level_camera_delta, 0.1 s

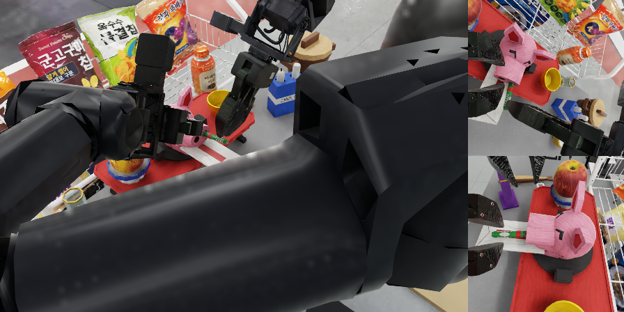R -19 572 637, -42 85 -32, 49 51 71, 24. L -91 523 602, 20 66 72, 96 1 -27, 30. Camera 726, 0 71 70, 100 0 0

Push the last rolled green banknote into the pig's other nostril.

R505469511506490506476 L537528449495485498504
